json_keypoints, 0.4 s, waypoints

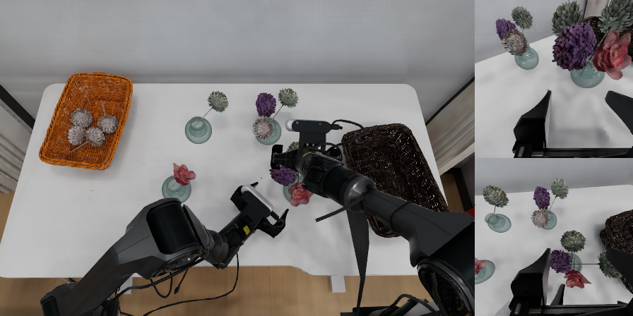R 362 -147 179, 58 -2 -82, -4 -100 -1, 99. L 293 -83 48, 70 -57 -43, -65 -76 -6, 99. Camera 3 5 907, 43 0 -90, 2 -100 1
{"right": {"points": [293.1, -144.6, 277.0, 364.9, -87.3, 179.6, 360.0, -205.9, 178.5]}, "left": {"points": [208.9, -14.7, 99.7, 253.9, -128.1, 44.4, 331.5, -38.2, 51.1]}}

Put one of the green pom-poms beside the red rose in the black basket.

{"right": {"points": [293.1, -144.4, 277.1, 364.9, -86.4, 179.7, 360.0, -206.1, 178.6]}, "left": {"points": [204.3, -41.9, 89.0, 253.4, -159.3, 46.6, 329.8, -67.1, 49.1]}}
